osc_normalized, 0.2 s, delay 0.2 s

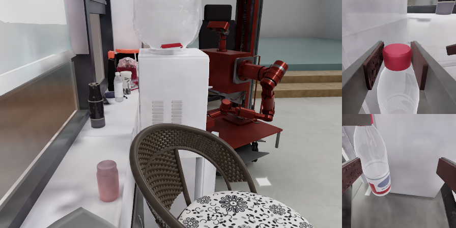R 363 -33 349, 34 86 -38, 93 -37 -1, 90. L 340 67 382, 99 -6 -12, -6 -100 -1, 30. Camera 1178 1181 969, -53 -78 -34, -83 56 0

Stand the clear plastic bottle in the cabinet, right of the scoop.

[0.149, -0.183, 0.096, -0.022, 0.044, -0.374, -0.88, -0.057, 0.153, -0.102, 0.032, 0.002, 0.119, 0.80]
